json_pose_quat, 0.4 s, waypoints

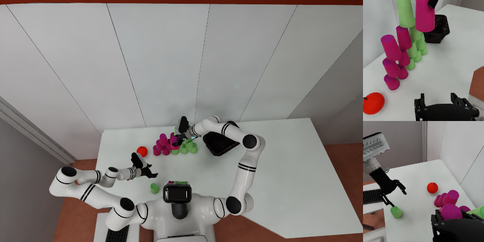R 407 13 353, 17 58 -80, 96 -28 0, 46. L 279 162 226, 33 -49 -80, -83 -56 0, 61. Camera -153 -14 1431, 54 -2 -84, -6 -100 -2
{"right": {"position": [0.407, 0.013, 0.353], "rotation": [0.189, -0.759, -0.569, -0.253], "gripper": 0.046}, "left": {"position": [0.279, 0.162, 0.226], "rotation": [0.146, 0.838, -0.448, 0.276], "gripper": 0.061}}

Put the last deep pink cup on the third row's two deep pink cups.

{"right": {"position": [0.467, 0.045, 0.371], "rotation": [0.173, -0.797, -0.515, -0.264], "gripper": 0.035}, "left": {"position": [0.227, 0.197, 0.172], "rotation": [0.156, 0.829, -0.461, 0.275], "gripper": 0.062}}
